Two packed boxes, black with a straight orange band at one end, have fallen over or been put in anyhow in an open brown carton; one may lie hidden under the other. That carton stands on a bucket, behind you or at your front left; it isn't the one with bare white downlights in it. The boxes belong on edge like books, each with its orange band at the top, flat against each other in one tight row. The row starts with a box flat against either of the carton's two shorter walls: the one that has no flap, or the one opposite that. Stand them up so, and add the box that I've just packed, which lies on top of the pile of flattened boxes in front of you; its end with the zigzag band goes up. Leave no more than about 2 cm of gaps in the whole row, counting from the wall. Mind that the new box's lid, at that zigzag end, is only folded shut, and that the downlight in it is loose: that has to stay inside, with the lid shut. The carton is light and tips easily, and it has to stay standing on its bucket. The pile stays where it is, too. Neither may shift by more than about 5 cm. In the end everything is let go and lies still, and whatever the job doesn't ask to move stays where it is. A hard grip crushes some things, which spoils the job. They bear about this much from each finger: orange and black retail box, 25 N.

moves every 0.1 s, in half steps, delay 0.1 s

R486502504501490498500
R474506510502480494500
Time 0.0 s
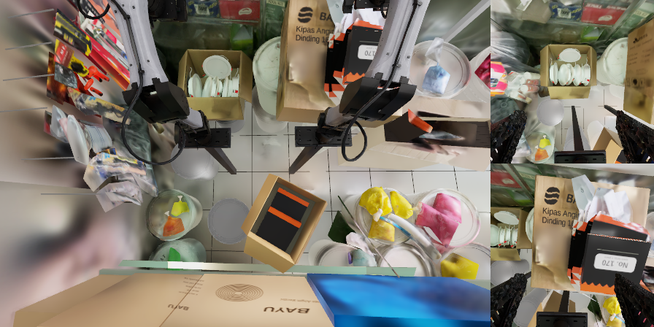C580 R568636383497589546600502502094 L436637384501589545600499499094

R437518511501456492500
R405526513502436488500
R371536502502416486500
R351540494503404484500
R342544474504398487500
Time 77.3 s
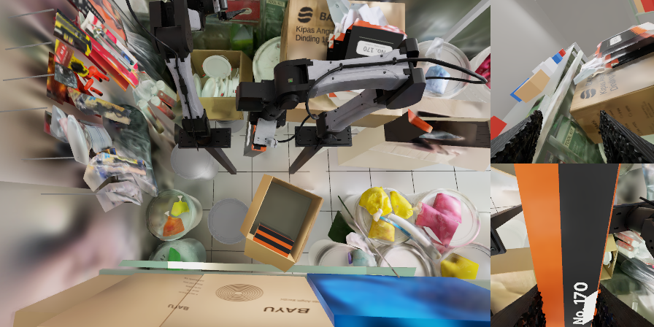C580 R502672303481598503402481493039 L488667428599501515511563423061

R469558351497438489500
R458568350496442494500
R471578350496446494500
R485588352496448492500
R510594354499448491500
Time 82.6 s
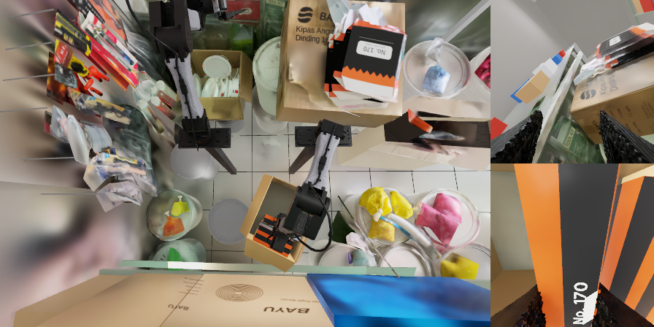C580 R526782224499600494462494408039 L488666427599501514510563423061

R489498482495502503500
R487498481493502502500
R487498481493502502500
R489498482495502503500
R490500484495502503500
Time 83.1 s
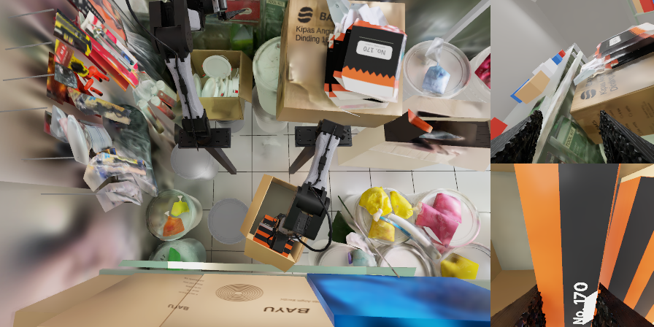C580 R525782223499600493462494408039 L488666427599501514510563423061

R492500491
R492500491
R492498491
R494498492
R494498492
R496498492
R496498494
R497498495
R497498495
R497498495
R497498495
R497498497
R497498497
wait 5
R497502497
R497504495
R497512495
R497518495
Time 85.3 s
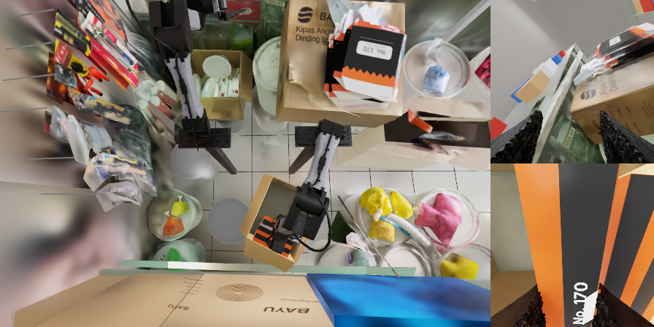C580 R525783222499600493461493408039 L488666427599501514510563423061

R497524497
R499526497
R499520496
R499516497
R499510496
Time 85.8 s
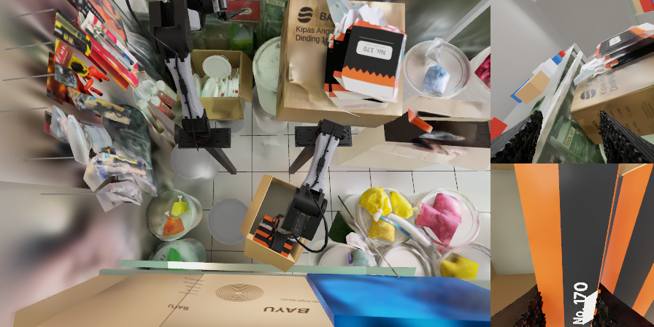C580 R525786223499600493460493408039 L488666427599501514510563423061

R499506497
R501506498499498502514
R501506498499498502509
R503500505502498501509
R505496512
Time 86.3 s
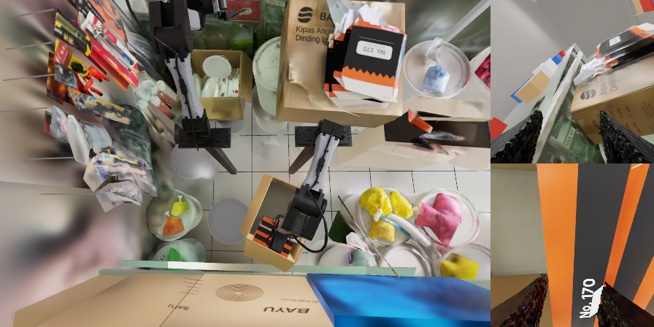C580 R524786221498600491460491409049 L488666427599501514510563423061

R507476517505498497500
R510456522507498498500
R512422529507498498500
R512390527507498498500
R511380525505498497500
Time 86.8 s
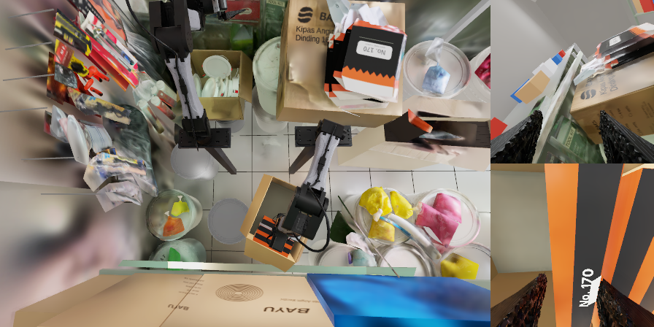C580 R525779223498600491460490409052 L488666427599501514510563423061

R512388529507498498500
R515420537509498497500
R518446542512498495500
R518470542515498494500
R518482542515498494500
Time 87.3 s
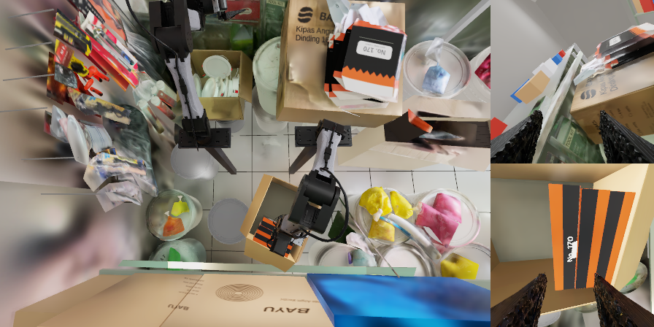C580 R524764220496599485461485409052 L488666427599501514510563423061

R517486539515498494500
R517486539515498494500
R515486537514498496500
R515486537512498495500
R514488530512498495500
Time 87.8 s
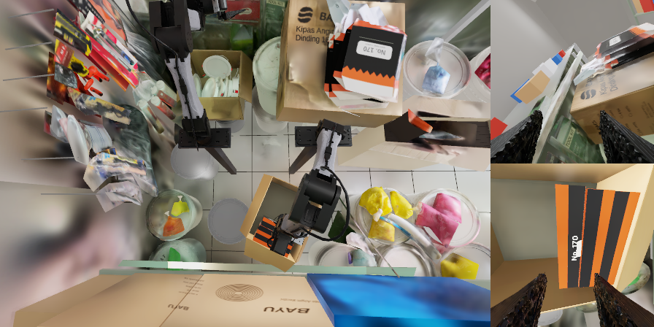C580 R525763223497599488460488409052 L488666427599501514510563423061

R510494522509498497500
R506500515507498498500
R503502509
hold
hold
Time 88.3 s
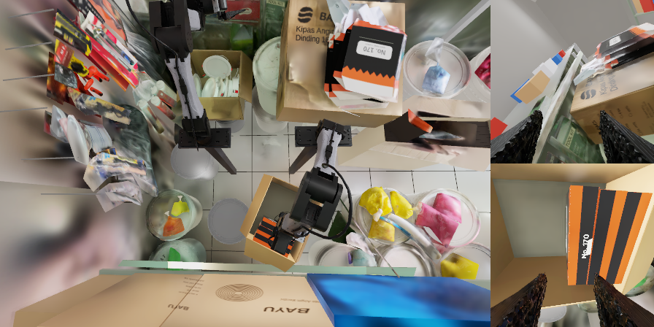C580 R526762226498600492461492408052 L488666427599501514510563423061

hold
hold
hold
hold
hold
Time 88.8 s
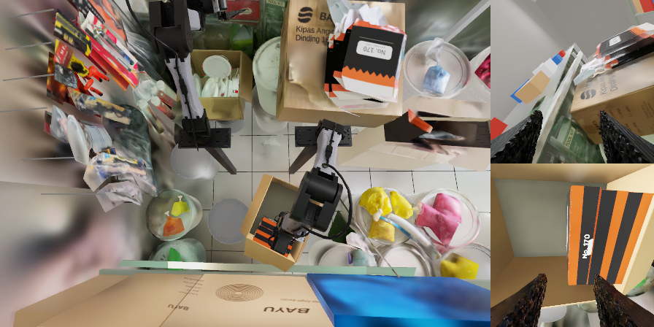C580 R526762226498600492461492408052 L488666427599501514510563423061

hold
hold
hold
hold
hold
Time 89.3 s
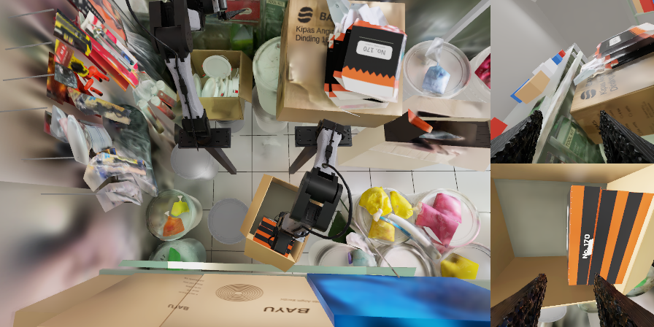C580 R526762226498600492461492408052 L488666427599501514510563423061

hold
hold
hold
hold
hold
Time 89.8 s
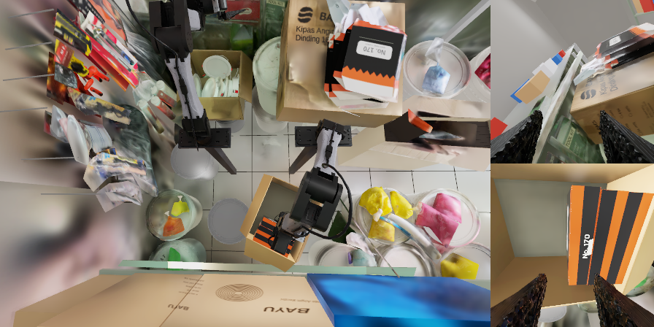C580 R526762226498600492461492408052 L488666427599501514510563423061

done
